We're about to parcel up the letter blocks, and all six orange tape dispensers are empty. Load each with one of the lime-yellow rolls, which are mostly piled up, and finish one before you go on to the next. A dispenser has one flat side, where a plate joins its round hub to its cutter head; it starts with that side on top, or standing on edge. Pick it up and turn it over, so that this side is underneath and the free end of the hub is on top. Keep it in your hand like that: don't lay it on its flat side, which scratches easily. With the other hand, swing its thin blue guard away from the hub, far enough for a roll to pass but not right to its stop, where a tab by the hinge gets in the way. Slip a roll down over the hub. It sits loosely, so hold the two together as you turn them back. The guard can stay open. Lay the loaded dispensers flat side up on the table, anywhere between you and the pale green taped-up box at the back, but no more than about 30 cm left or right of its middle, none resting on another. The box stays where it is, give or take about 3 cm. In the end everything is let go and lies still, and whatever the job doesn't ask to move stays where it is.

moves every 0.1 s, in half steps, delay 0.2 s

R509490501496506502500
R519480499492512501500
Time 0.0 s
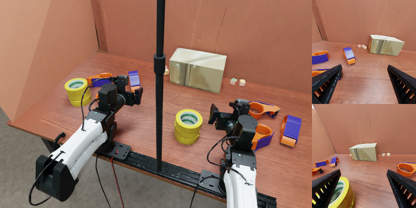C542 R568635395499505600599516500100 L471639434538513592592490463101

R536476504470520506500
R553456508460528508500
R570466516443534509460
R582484520434538508460
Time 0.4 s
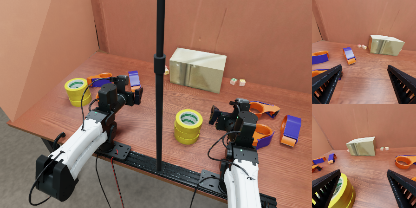C542 R572637396506531595597520487089 L471639434538513592592490463101

R593496524426540505460
R600498525425538503477
R607502529426536499488
R612506529428534498500
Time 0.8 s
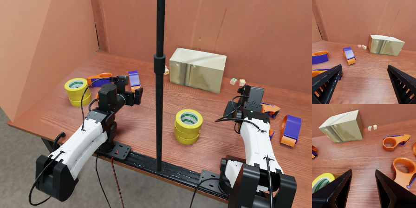C542 R584643398516575564591514460039 L471639434538513592592490463101

R615518530428530498500
R620524532431526496500
R608550524435520499500
R594572513438514502500
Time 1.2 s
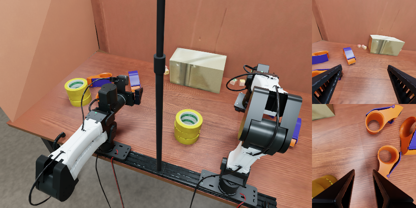C542 R600652401517597517583496445038 L471639434538513592592490463101

R568572502455510501500
R550562501474506500500
R532528504490504496500
R526504511500502494500
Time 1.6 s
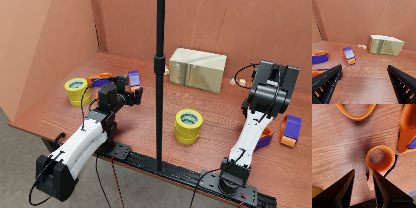C542 R608666400511599489581485443038 L471639434538513592592490463101

R524490516503502492500
R522488517506502493500
R521488515504502494500
R519490514504502494500
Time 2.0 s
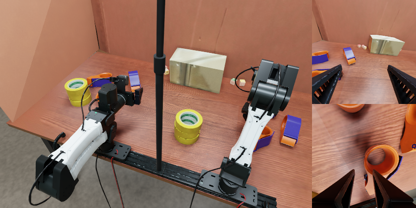C542 R609667399512599488581484443038 L471639434538513592592490463101

R519490514504500494500
R515492509502500495500
R511496506
R506498504
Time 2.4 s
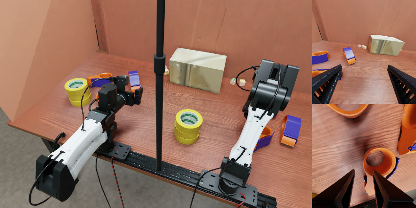C542 R610666401513599490580483443038 L471639434538513592592490463101

hold
hold
hold
R491504495504488505500
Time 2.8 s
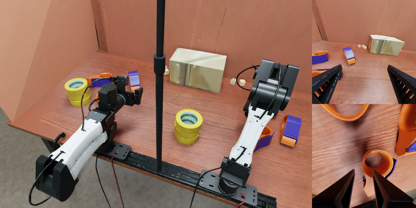C542 R611666401515598490580482443038 L471639434538513592592490463101

R482508493506476508500
R482522484506470510500
R482530477506468510500
R489540479506476510500
R490550482504484509500
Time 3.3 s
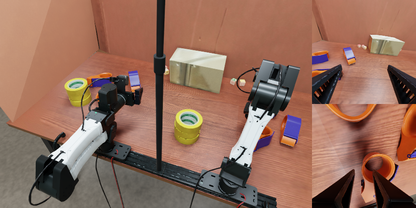C542 R613671401515599495587484453038 L471639434538513592592490463101

R489542485501490508500
R487536484499494507500
R483530481495498509462
R481524482494498507462
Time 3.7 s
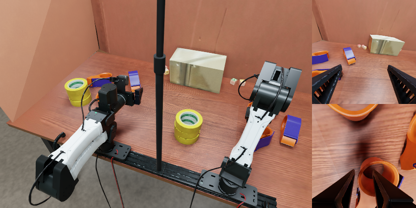C542 R615675401516599499589485456038 L471639434538513592592490463101

R484514487496500506487 L502498499498500496500
R488508492498500505492 L504498498497502493500
R488508492498500505492 L516488498493506477500
R488508492498500505492 L531480496488512466500
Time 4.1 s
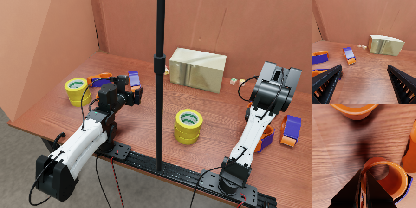C542 R615676401515599499589486457009 L472639434538512592592488463101

R485494500503498507492 L550468494483520453500
R482478508508498510492 L565456490479526444500
R475454513512494512492 L574440486479530439470
R471432519514492514492 L580426484480532437470
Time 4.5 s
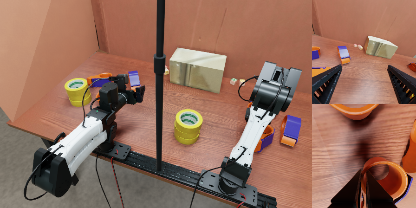C542 R614676401515599499589486457009 L477638434546511588586469459101

R462414529526492506492 L580416479480534437486
R452404535537490500492 L579418478477536440500
R429392554551482492492 L577418472477538440500
R400396566558474489492 L578418469476540443500
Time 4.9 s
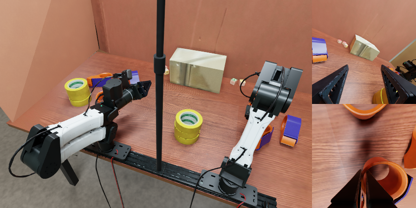C542 R610665404512599509591492460009 L491628431565502576561439449071

R396398572566470487492 L578422463475542445500
R403398569566472487492 L577422461473542446500
R400394557566472492492 L575422458472544449500
R391388550568470496492 L573422456470544450500
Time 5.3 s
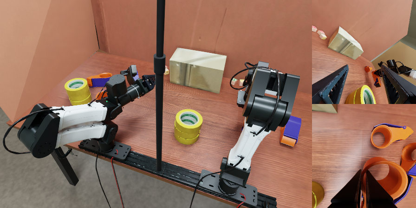C542 R597647418520586547596493473009 L503619425579490561530420448071

R382382534567466500492 L569420454468546450500
R379376527568466502492 L569422452467546453500
R376374511567464504492 L566426451464548455500
R376374500566464507492 L566430451462548455500
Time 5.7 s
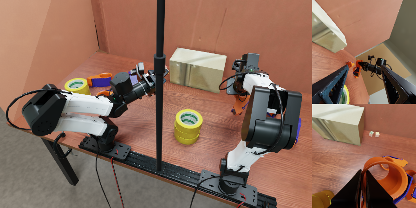C542 R583629427515563576599494486009 L513611419586479546501410456071

R377374482565462510492 L566436455464546461500
R380372472564462512492 L566442461468542466500
R384374455560460514492 L560450473478532474500
R385376444559460516492 L557462480485524485500
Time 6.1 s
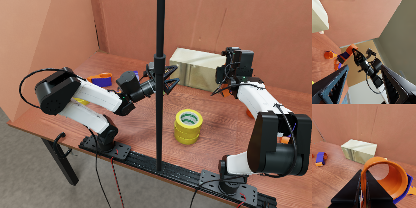C542 R563603428496522597600496505009 L525604411590467529473407477071

R393382432557460517492 L541470489492514490500
R401388424553460517492 L526472494499508492500
R426418431538468514492 L514470496501504493500
R443442442528474510492 L509472496501502493500
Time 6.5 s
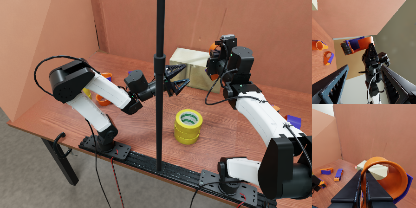C542 R549583420480490597598497520009 L530603410591466525469406485071

R464474461514482507492 L507470497503502492500
R477494475506486504492 L508472499504502494500
R483502481502490504492 L506472500504502494500
R484502483502490504492 L506478500
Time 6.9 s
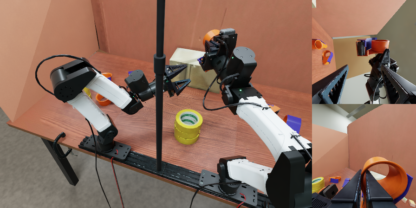C542 R544575415473479594596497527009 L530602409591465524468406486071

R486502482503490503492 L504490498
R486502482503490503492 L504496498
R488500486502492504492
R490498491501494502492
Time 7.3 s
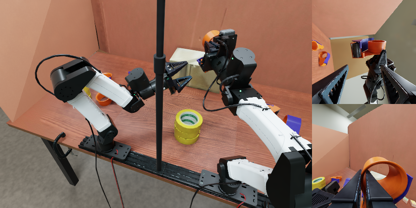C542 R543576414471478593595498530009 L531600410590463524466407484071

R496498495
hold
hold
hold
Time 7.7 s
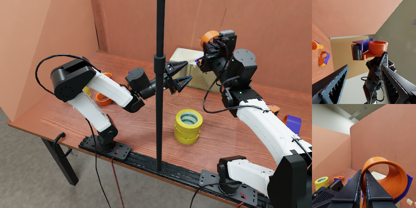C542 R542575413469477592595499532009 L531599410590463524466407484071

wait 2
L502500504
L502498510501500497500
L512496514502502495500
L522496517503504492500
L534492525501500493500
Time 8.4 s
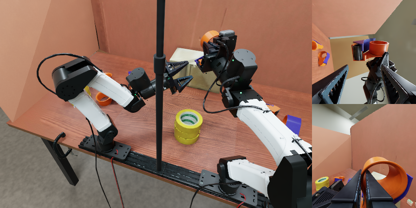C542 R542575413469477592595499532009 L533599410589461522464408484071

L540488529502498495500
L543484525
L543486519499498498500
L530492509498500501500
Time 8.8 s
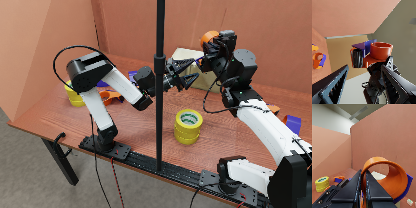C542 R542575413469477592595499532009 L540597413589459521462409483071

L520498502499502503500
L510504502
L505506502
L503506503
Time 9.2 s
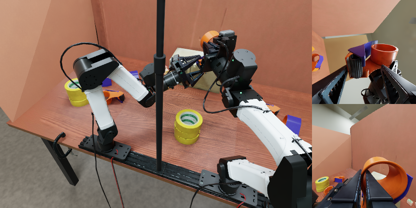C542 R542575413469477592595499532009 L544596414589458519461409484071

L502506504
L502506504
L501506502
L501506502
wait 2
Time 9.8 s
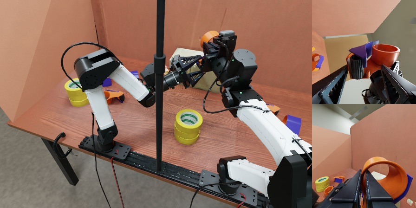C542 R542575413469477592595499532009 L544596414589459519462409484071

hold
L488506496
L474510494500502500500
L457522490
L443528483
L440518486
L444510491501498497500
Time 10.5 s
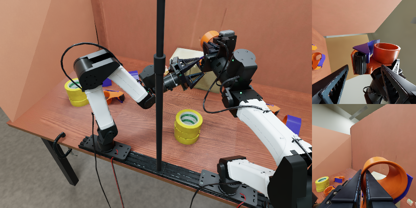C542 R542575413469477592595499532009 L540600413590460519462409485071

L463504494
L483506496500500500500
L489506500
L489506500
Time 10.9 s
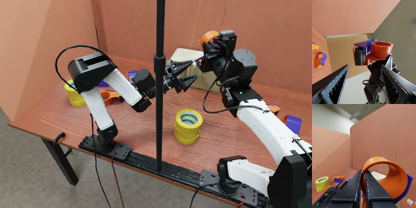C542 R542575413469477592595499532009 L536600412589459519461409484071

L488506498
L489506500
L489506500
L489506500
L489506500
L491502499
L495498498
L497498497
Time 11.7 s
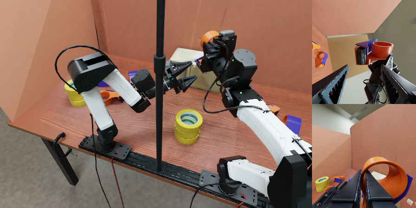C542 R542575413469477592595499532009 L535601412589460519462409485071

hold
hold
hold
hold
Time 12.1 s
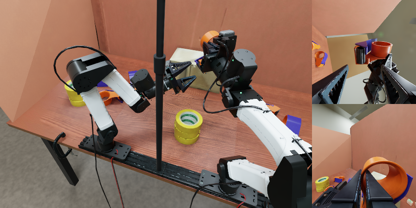C542 R542575413469477592595499532009 L535601412589459519462409484071

R507496501499502509492 L515492505500496496500
R514492503500506515492 L528486510500494494500
R513488501499504518492 L550480516500496494500
R515484500500504520492 L567470520501496493500
R511486500500504515492 L565470516502498495500
R508488499503502512492 L561478511
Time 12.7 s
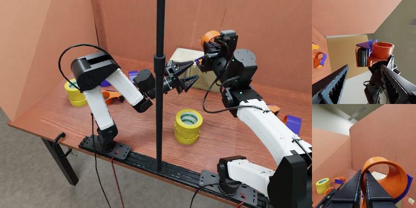C542 R542575413470477593595504532009 L540599413588458520460410485071

R504490498503500507492 L536486509
R499494498500498506492 L516486508502498499500
L508488508
L509486505
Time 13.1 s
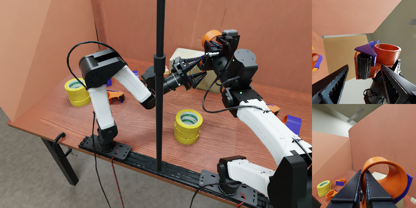C542 R543574413471475592595506531009 L545598414588457520460410485071

L508486503
L508484503
L508484503
L508484503
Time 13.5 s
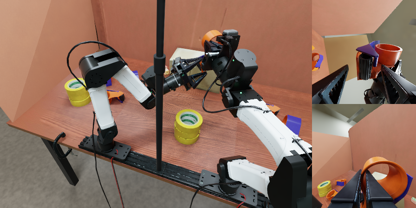C542 R543574413471475593595508532009 L546598414589458520460409486071

L508486503
L505492502
L503498503
L503502503
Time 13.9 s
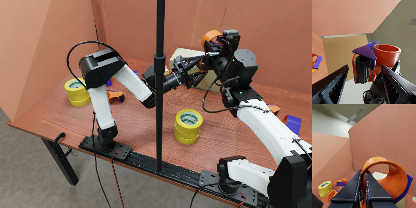C542 R543574413471476593594509532009 L546596414588456519459410484071

L502502504
L501504502
L503504501
L503504501
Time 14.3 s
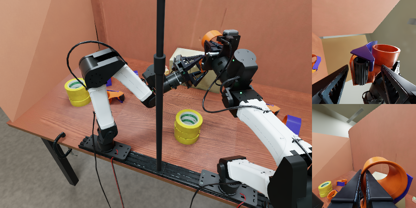C542 R543574413471476593594509532009 L546595414588456520459410484071

L503504501
hold
hold
hold
hold
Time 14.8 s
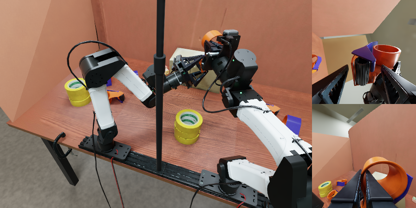C542 R543574413471476593594509532009 L546596415588457520459410484071

hold
L497502499
L497504499
L493504499500502500460
L491506499500500500460
L490504498500502500460
L490506498500502500461
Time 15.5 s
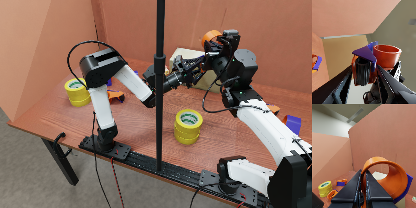C542 R543574413471476593594509532009 L546596415588456520459410484040

L492506497500502500461
L492506497500502500461
R500500500502500499522 L490506498
R500500500502500499522 L490506498
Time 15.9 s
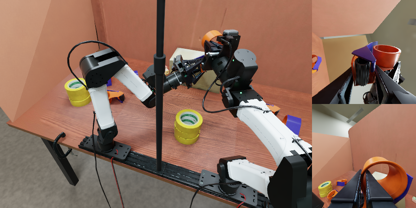C542 R543574413471476593594509532009 L546596415588456520459410484040

R499510498497498497516 L492506497
R499526498494498496500 L494506496
R503532477494496496500 L497502497500500500490
R508540458492496497500 L497498499502498499490
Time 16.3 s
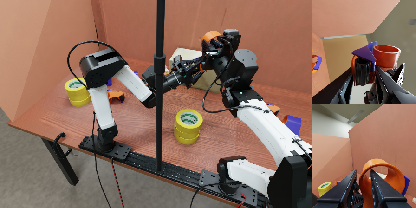C542 R543573412471475592594508532029 L546597415588457520459410484040

R520532444497500497500 L503494507517490504490
R531514439503506497500 L510492513532482508490
R531508481492512492500 L524504536553470519490
R526512520479516487500 L538514554568460528490
